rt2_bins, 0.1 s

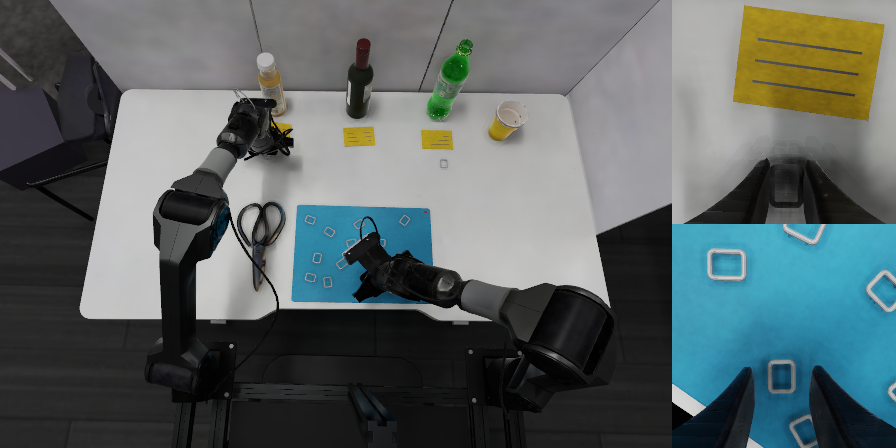R 201 -45 45, 19 15 -97, 64 -77 1, 30. L 513 219 23, 23 1 -97, 0 -100 -1, 18. Camera 40 47 912, 30 -1 -95, 2 -100 1

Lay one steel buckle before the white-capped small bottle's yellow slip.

0 128 128 128 128 128 128 175 128 128 128 128 128 128 238
